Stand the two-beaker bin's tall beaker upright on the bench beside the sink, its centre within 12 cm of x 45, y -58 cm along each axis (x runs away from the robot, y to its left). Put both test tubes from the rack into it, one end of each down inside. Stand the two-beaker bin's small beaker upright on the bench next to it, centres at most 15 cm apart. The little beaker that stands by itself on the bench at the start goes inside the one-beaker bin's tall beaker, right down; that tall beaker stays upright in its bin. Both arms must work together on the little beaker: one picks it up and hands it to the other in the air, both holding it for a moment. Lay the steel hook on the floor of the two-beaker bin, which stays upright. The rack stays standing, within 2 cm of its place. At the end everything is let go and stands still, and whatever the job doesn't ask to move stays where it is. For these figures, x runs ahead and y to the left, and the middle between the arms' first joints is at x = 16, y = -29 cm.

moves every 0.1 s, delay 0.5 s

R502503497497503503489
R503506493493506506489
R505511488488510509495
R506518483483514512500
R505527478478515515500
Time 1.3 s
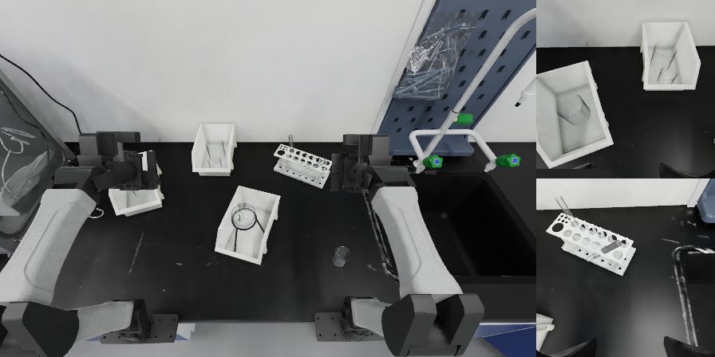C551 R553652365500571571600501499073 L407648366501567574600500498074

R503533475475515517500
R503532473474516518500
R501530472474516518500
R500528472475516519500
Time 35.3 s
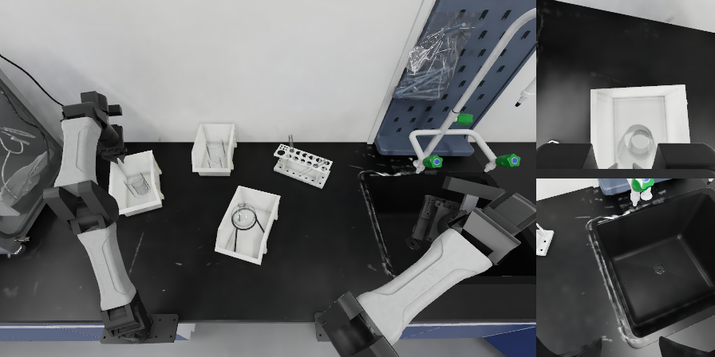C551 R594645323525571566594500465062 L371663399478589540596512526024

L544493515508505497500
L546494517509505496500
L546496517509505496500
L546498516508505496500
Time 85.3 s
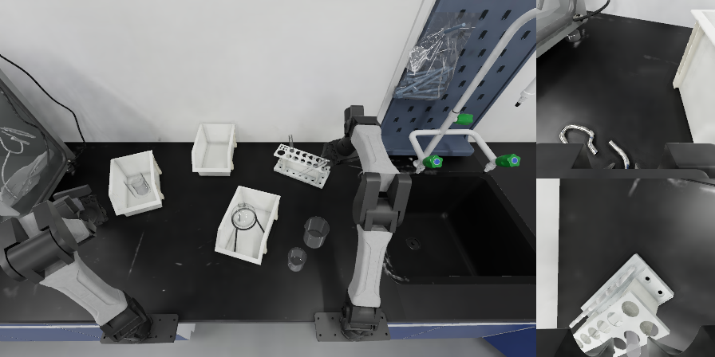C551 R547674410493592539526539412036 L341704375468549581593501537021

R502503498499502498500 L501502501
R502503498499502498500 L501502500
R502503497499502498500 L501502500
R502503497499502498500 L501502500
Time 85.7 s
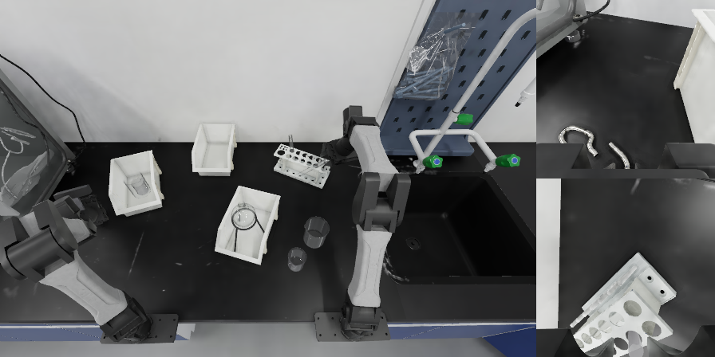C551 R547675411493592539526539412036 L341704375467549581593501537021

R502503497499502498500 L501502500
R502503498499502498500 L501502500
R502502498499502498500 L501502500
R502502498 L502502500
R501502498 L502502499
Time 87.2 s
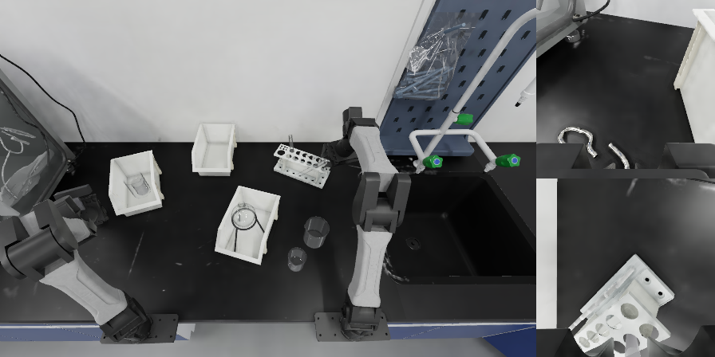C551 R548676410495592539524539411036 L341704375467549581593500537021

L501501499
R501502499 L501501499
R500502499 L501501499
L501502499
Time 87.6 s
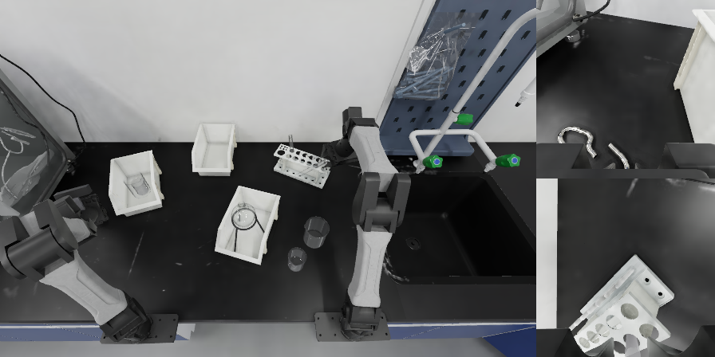C551 R548675410495592539525539411036 L341704375467549581593500537021

L501501499
L501502499
L501502499
R500500500500499500494 L501502499
R500501499500499500494 L501503499
R500501500500500500467 L501503499499500499478
R500500500500500500472 L501502499499500499478
R500499501500500500484 L500502498499500499491
R500499501500499500489 L500503498499500499495
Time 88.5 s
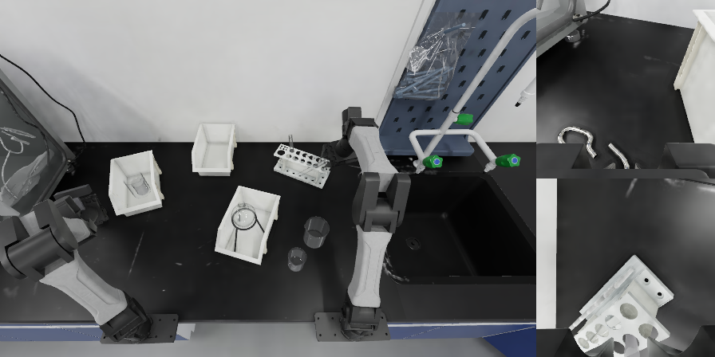C551 R548676410496592539524538411032 L341704375467549581593500537021

R500499501500499500489 L501503498499500499495
R500499501500499500489 L500503498499500499495
R504494500501498499490 L501488498
R507490499503497498490 L501473498
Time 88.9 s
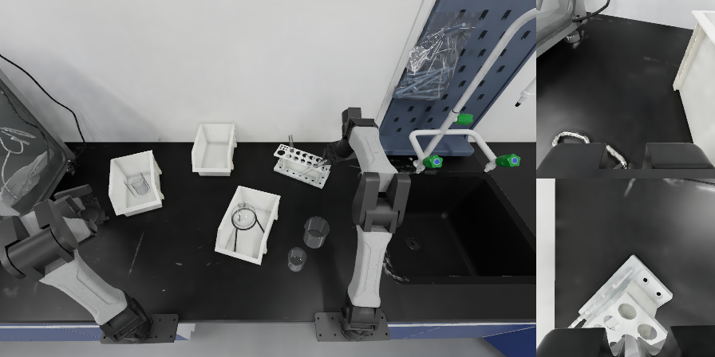C551 R548676410496592538524538411011 L341704376468549581593500537005

R510486499504496497490 L501460497499501499495
R512481498505495496490 L503446499500503499495
R513480497505494496490 L504439502501504500495
R515480497505495496490 L507441501500505499495
R517480497505495496490 L514448500498507498495
R516480496505495495490 L521453499497509496495
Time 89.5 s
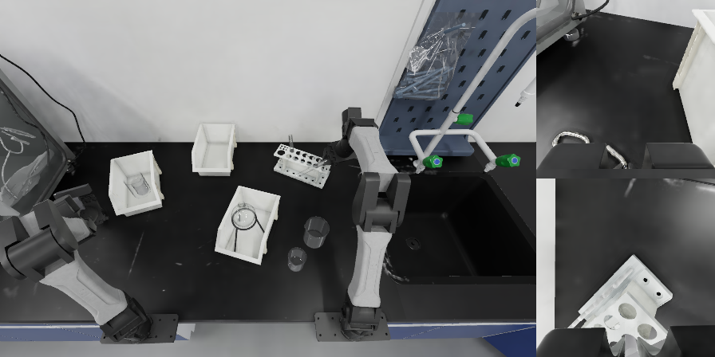C551 R548675410496592539526539411011 L342702375468551580593499537005

R516480496505495495490 L525455499496510496495
R515480496505495495490 L530455501497511496495
R515481496505495495490 L533455503497511497495
R515481495505495495490 L536456504497511497495
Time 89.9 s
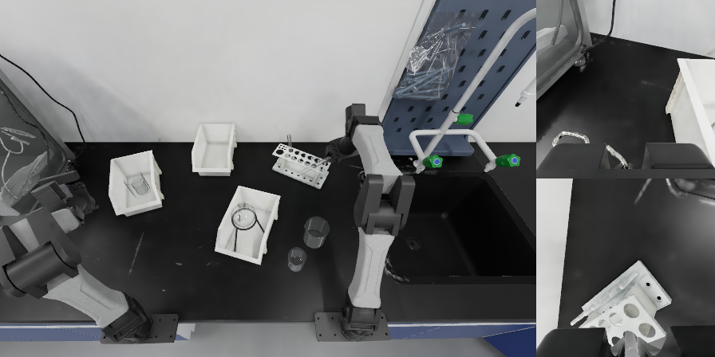C551 R550670409497590543531542414011 L340684377468548582593500537005

R515481495505495495490 L540462505497511498495
R515482495505495495490 L544467506498511498495
R514483495504495496490 L546472505498510497495
R514484495504495495490 L546475506498509497495
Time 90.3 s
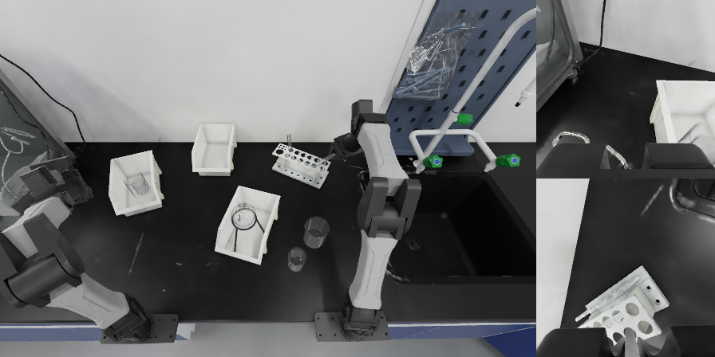C551 R553665408499588547535544418011 L346672380475550583595497530005

R513483495504495495490 L544476507499507498495
R513482494504495495490 L542476508499506499495
R513480494505495495490 L541477508500505499495
R513479493505495495490 L539477509500505499495
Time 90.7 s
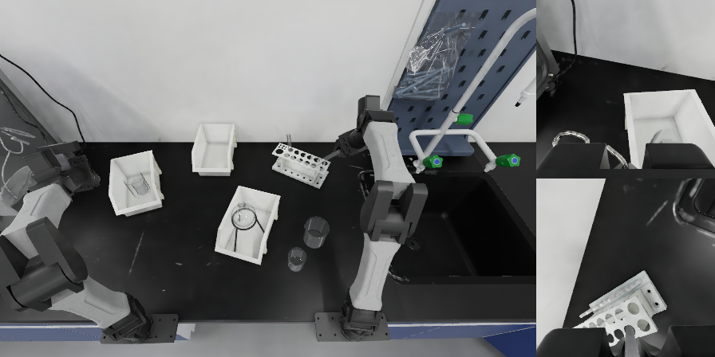C551 R556659407501586551540547421011 L358665385485553584598496520005

R513480493505495495490 L537480509500504499495
R512481493504495495490 L538483510499504498495
R512482493504495495490 L538487511499504498495
R512483493504496494490 L537492512498504498495
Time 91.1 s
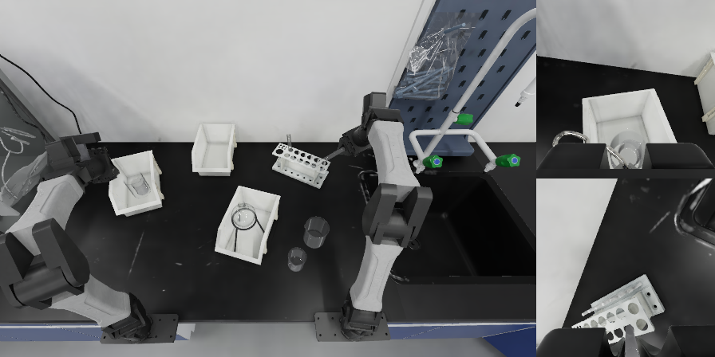C551 R558655405502584554545548424011 L373662390496555583599493509005

R512481492504496494490 L536497512496504498495
R512480492505496494490 L536498512496504498495
R512481492504495494490 L535497512496504498495
R511483483503494493490 L536495513497504498495
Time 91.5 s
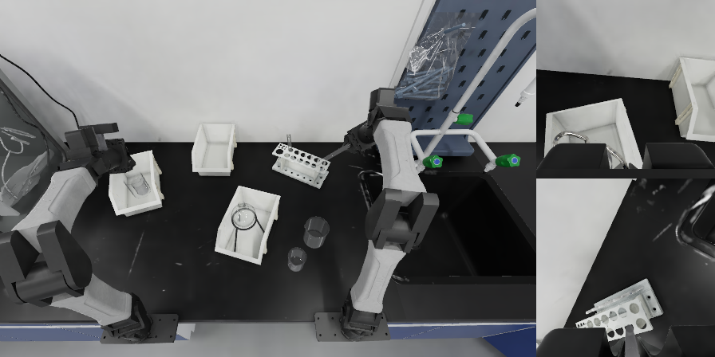C551 R561650404504581558549550428011 L387657396503553585600492502005

R508484474502492493490 L536494514497504498495
R506485466501491492490 L536495513497504498495
R503490465499491493490 L536496513497504498495
R500498467497491494490 L535497513497504498495
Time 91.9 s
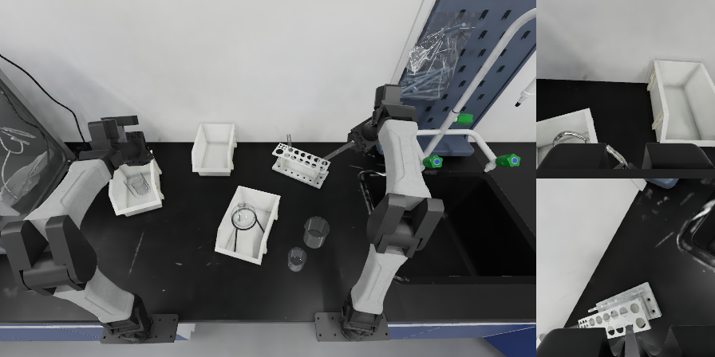C551 R562644402505578562553551432011 L401657401510555583599490495005

R498507469494491496490 L534498513496504499495
R496514468492491497490 L535498514496505499495
R494514467491492497490 L535499514496505499495
R493512467491492498490 L534500514496505498495
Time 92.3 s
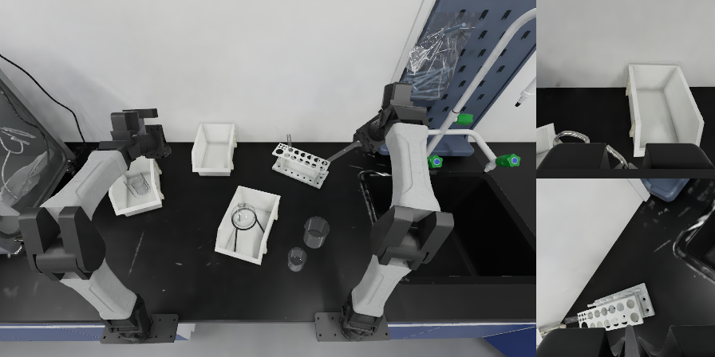C551 R564637393507574567561550438011 L415656408517555582599488488005

R491510467492491498490 L533505514496505498495
R491511466492491498490 L533508515495505498495
R491513466492491499490 L532510515495505498495
R489513466491491499490 L528517516494505498495
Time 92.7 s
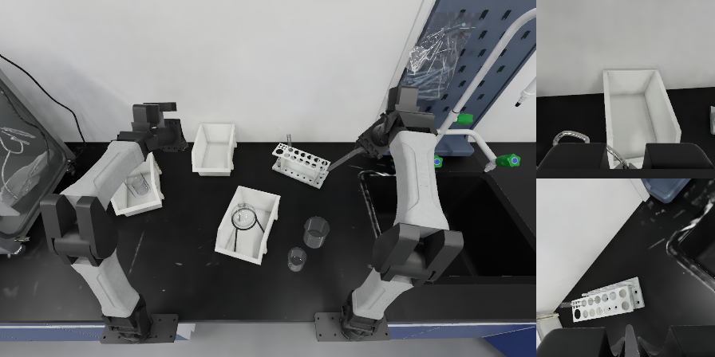C551 R563637385507576565567545441011 L428655415523556580597486481005

R487513467491491499490 L523524515494505498495
R486513468491491499490 L518528515494505498495
R487514467491491499490 L511533514494505497495
R488514466491491499490 L507535514494505497495
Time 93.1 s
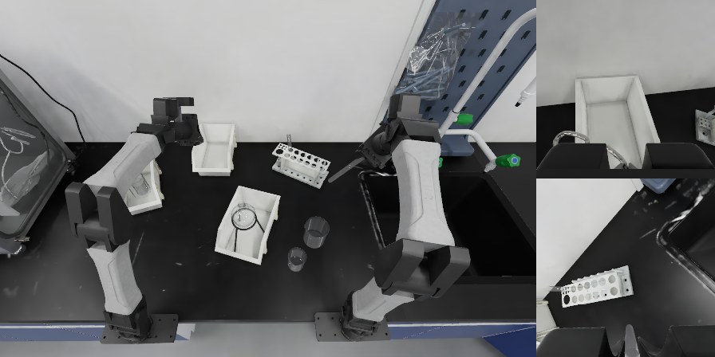C551 R561637375506578562571541442011 L440658422529556577596484476005

R489514467491491499490 L505533514495505497495
R489514467491491499490 L501532516497504497495
R489514468491492499490 L498530516498503497495
R489515470491492499490 L497527516500502497495
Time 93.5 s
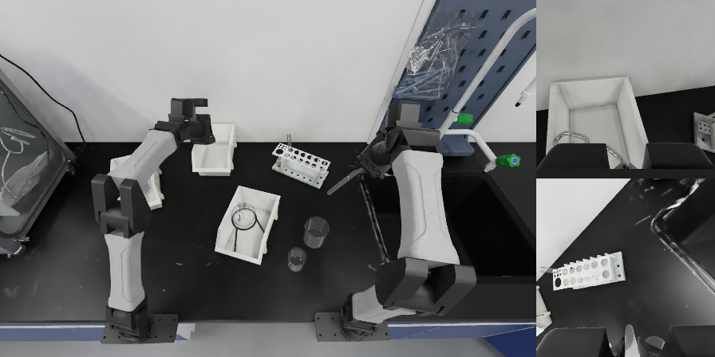C551 R558639367504581559575537445011 L446667429532559574595482474005

R492512478492494499490 L496512515502502497495
R496510487493495499490 L498506516504502497495
R498509493494497500490 L500500517506502497495
R499509495494497500490 L501498516506502497495
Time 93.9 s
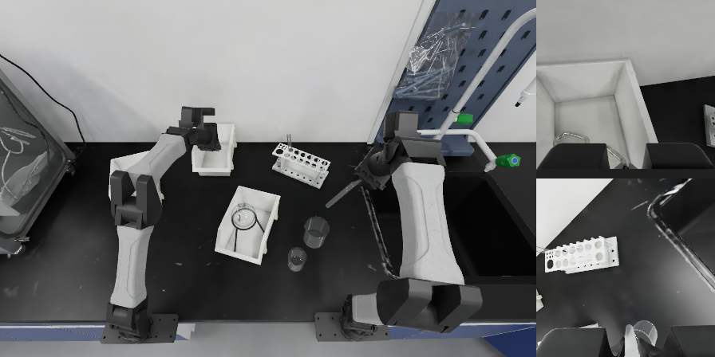C551 R555640358502583556578533447011 L449682432534565568594479473005

R499509495495497500490 L501501514505502498495
R499508496495497500490 L502502513504502498495
R499508496495497500490 L502501512504501498495
R499508496495497500490 L501499511504501498495
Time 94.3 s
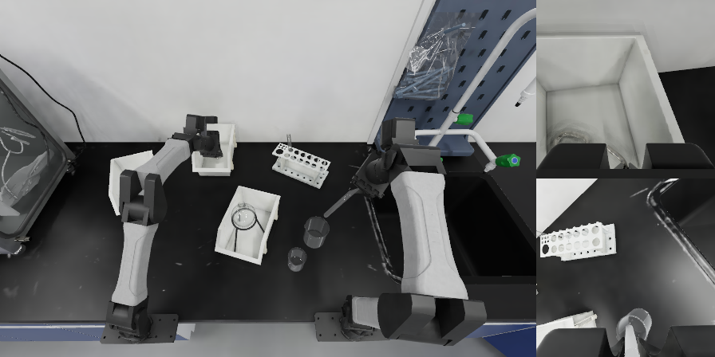C551 R553641353501584554580532449011 L448691435535566567594478473005

R499508496495498500490 L500498511504501498495
R499508496495498500490 L499496511505501498495
R499508497495498500490 L499496511504501498495
R499507497496498500490 L500498510504501498495
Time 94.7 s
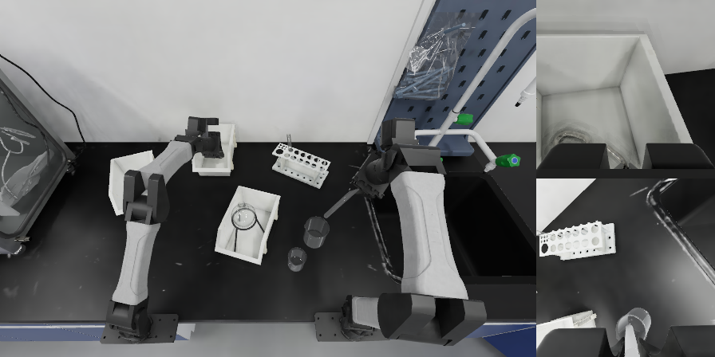C551 R553641353501584554580531449011 L449695437535566567594478473005

R499507498496498500490 L499498509503501498495
R499507498496498500490 L499497507503501498495
R499507498496498500490 L498496506502501498495
R499507498496498500490 L498496505
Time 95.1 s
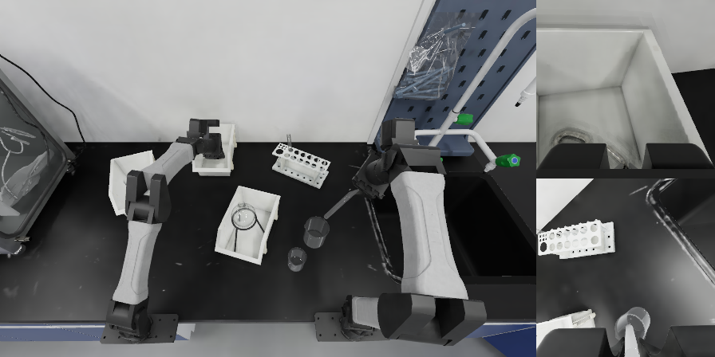C551 R553642353501585553580531449011 L449696438535565568594478473005

R499507498496498500490 L498496505
R499507499496498500490 L499496505
R499506500497499501490 L498496505
R500505501 L499496505
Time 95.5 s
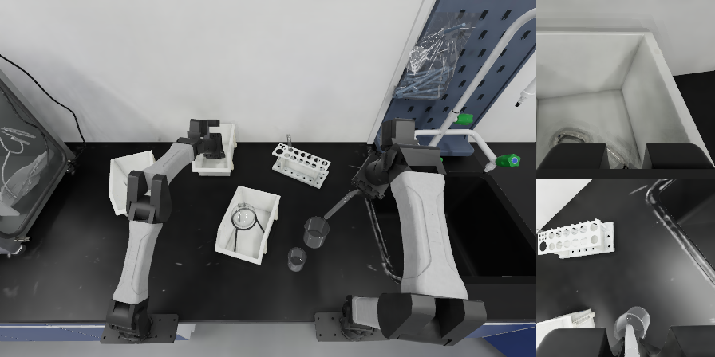C551 R553642353501585553581531449011 L449697439535564568594478473005

R499503501 L498496504
R499503501 L499496504
R499503501 L498496504
R499503501 L498496504
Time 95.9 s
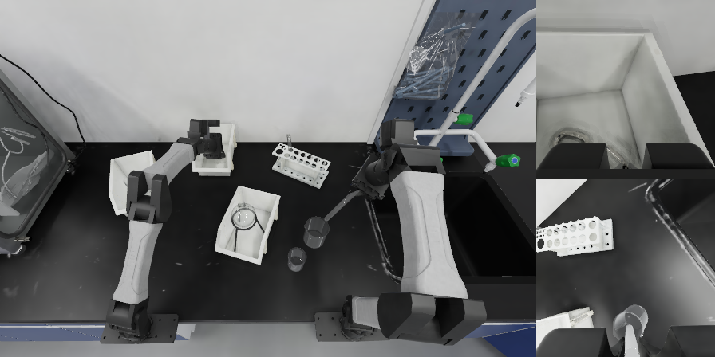C551 R553642352500586551581529450011 L449697439535564568594478473005

R499503501 L498496504
R499503501 L498495504
R500503501 L498496504
R499502501 L498496504
L499496504
L498496504
L498496504
L498496504
L499496504
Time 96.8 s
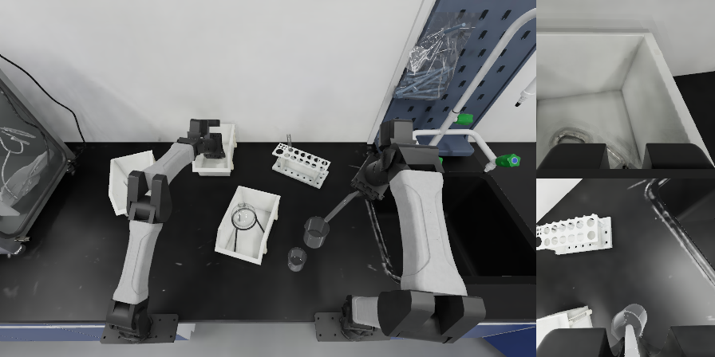C551 R553643352500587550581529450011 L449697439535564568594478473005

L499496504
L500496503
L500496503
L500496503
L500496503
R498509501 L500496503502501498514
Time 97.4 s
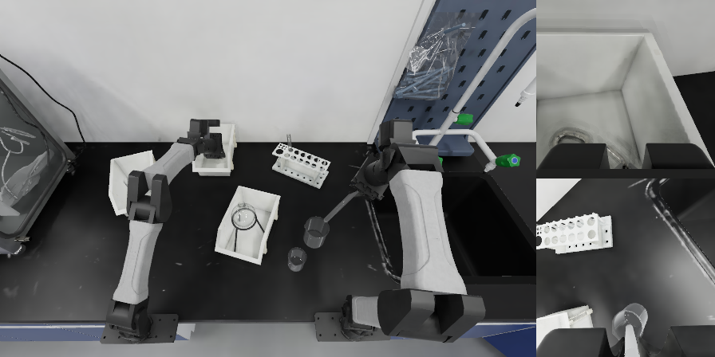C551 R553643352499587550581529450011 L449697439535564568594478472005

R495518501501500499490 L500496503502501498511
R493525502 L498485498502501499510
R492521506506501498490 L495476493501501499495
R494514511511503498490 L493465488
R495511513512504498490 L491453483
R496512514512504498490 L488443481
R496513515511504498490 L488438479
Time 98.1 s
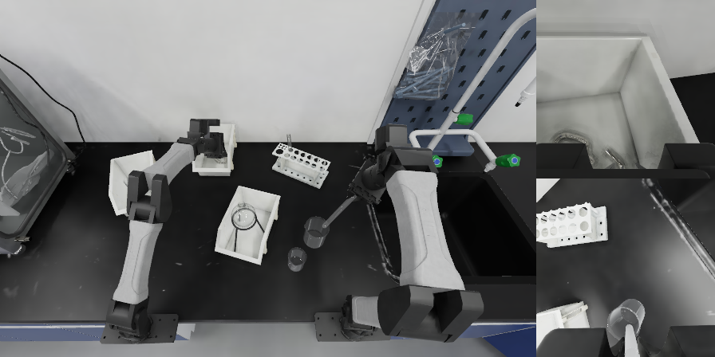C551 R551652349497590543582526449011 L450696440536563569593478472014

R496515515511504498490 L488440479
R496514515511504497490 L488445479499501500500
R499505515511504498490 L490458482
R500501515511504498490 L490458482
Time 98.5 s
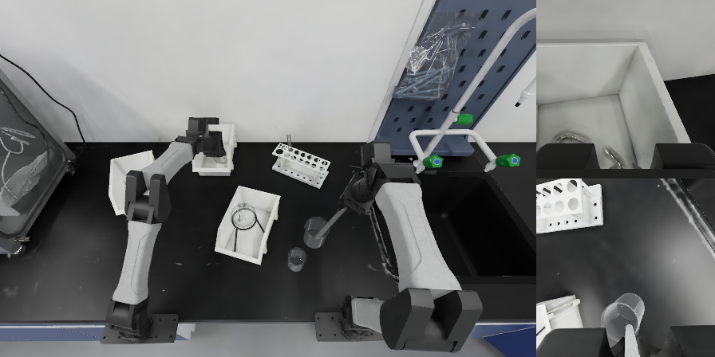C551 R547661348496590542583527451011 L449690439537562570593477471014

R501498515511505498490 L491457483
R500499514510504498490 L492455484501501501500
R501497513509504498490 L492460485
R502493513509504498490 L492464485
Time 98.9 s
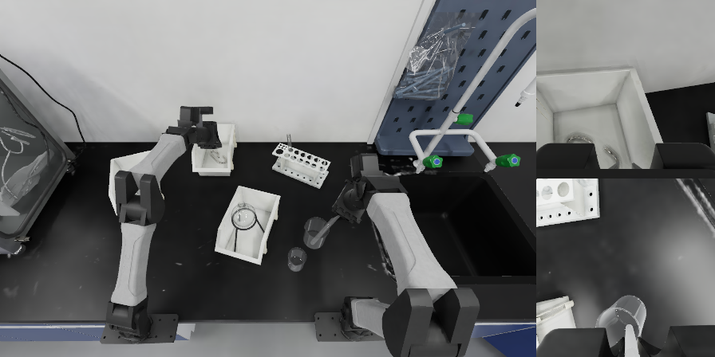C551 R545670347497591542583526451011 L447678437537560571593477471014

R503491512509504498490 L492465486
R503491511508503498490 L492465487
R503491510508503498490 L492468487
R504491510508503498490 L492474486
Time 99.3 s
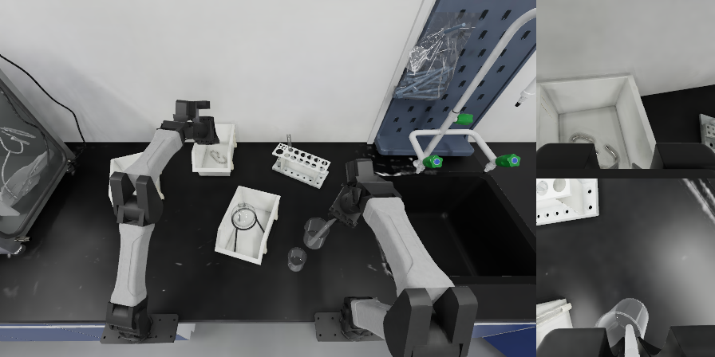C551 R544673348497590544583527451011 L446672436537560571593476471014

R504491510508503498490 L492478485
R503491510508503498490 L492478485
R503491509507503498490 L492480486
R504491509507503498490 L493483488
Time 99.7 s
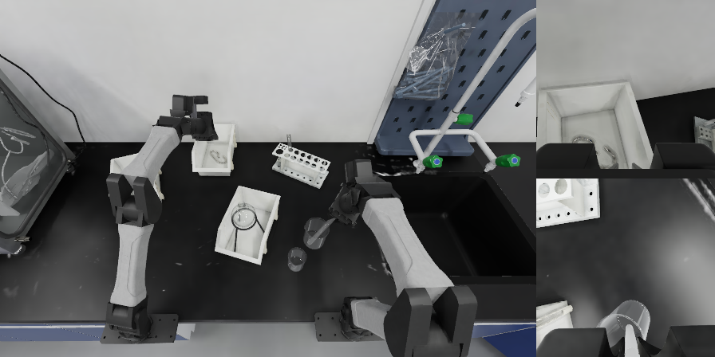C551 R544673349497589545583527451011 L446666435537559572593477471014

R504492509507503498490 L493488488
R503491509507503498490 L494489488
R503491509507503498490 L494490489
R504491509507503498490 L494490489
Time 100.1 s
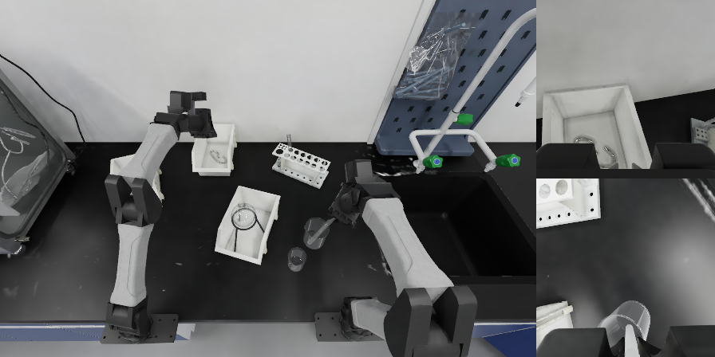C551 R544673349497589545583527451011 L445663435537559572593477471014

R504491509507503498490 L494490489
R504491509507503498490 L494491489
R504491509507503498490 L494490489
R504491509507503498490 L494490490
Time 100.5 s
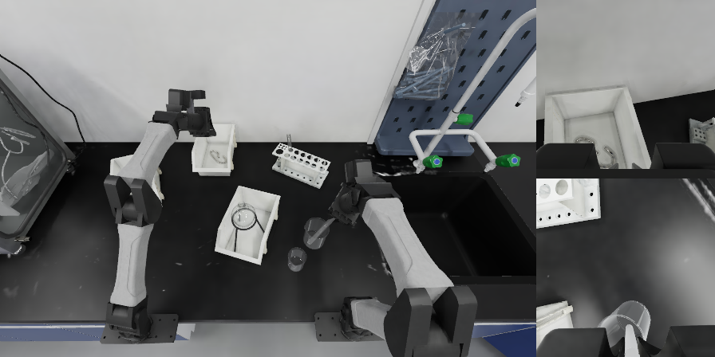C551 R544673349497589545583527451011 L445662434537559572593477471014

R503492508507503499490 L494490490
R501494506505502499490 L494490490
R500498504 L494490490
L494490490
L494490490
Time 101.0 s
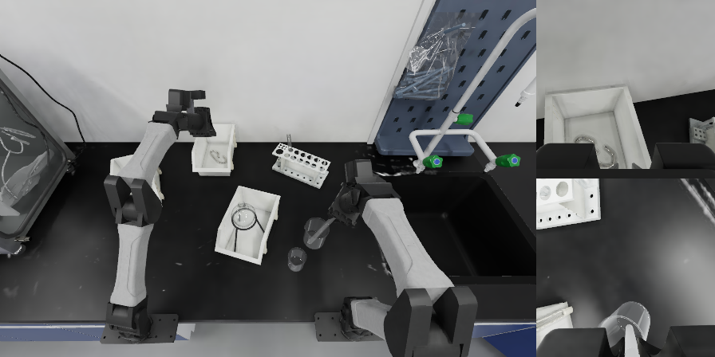C551 R544672350499588547582528450011 L445662434537559572593477472014

L494490490
L494490490
L494490490
L494490490
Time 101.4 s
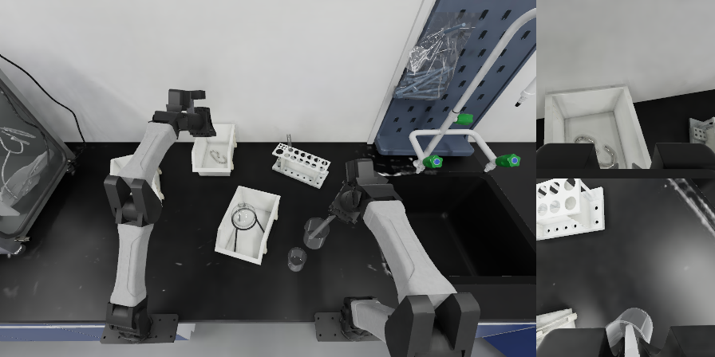C551 R545670351500586551582529451011 L445662434537559572593477472014

L495489491
L496487493
L498486494
L499486495
L499486495
